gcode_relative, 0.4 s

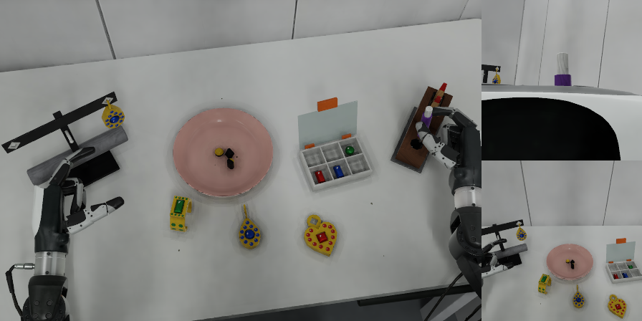R 502 -343 167, 61 70 37, 72 -68 12, 14, tips -57 136 171, -53 173 165, -41 122 106, -58 127 97, -85 124 93. L 463 231 176, 36 -93 11, 90 37 21, 88, tips -4 97 189, -5 207 179, 5 124 115, 23 129 113, 45 130 116. Camera -3 63 1093, 45 -7 -89, -14 -99 0

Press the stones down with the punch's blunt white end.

T1 G91 G1 X9.4 Y-11.8 Z-5.0 A9.2 B5.2 C-0.3 S0.0
T2 G91 G1 X0.0 Y0.0 Z0.0 A0.0 B0.0 C0.0 S89.3
